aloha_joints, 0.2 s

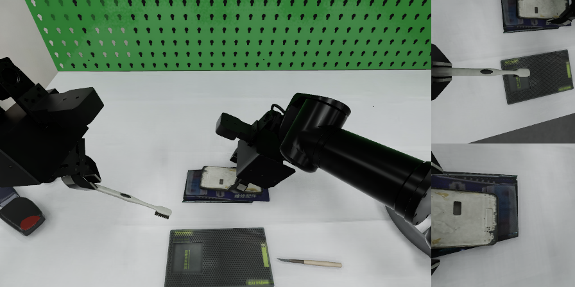R joints -54 -9 67 -45 -5 23 56, 555 -25 32, 5 48 -88, 99 -11 -1, 91. L joints -42 65 -50 -113 5 31 -80, 412 240 207, -6 -33 -94, -98 18 0, 10. Camera 131 26 580, 70 -2 -71, -2 -100 1
[-0.733, 1.142, -0.865, -1.968, 0.081, 0.549, -1.401, 0.09, -0.934, -0.160, 1.176, -0.787, -0.091, 0.405, 0.986, 0.84]

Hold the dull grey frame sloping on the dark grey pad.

[-0.733, 1.142, -0.865, -1.968, 0.081, 0.549, -1.401, 0.03, -0.925, -0.297, 1.158, -1.036, -0.108, 0.532, 1.011, 0.89]
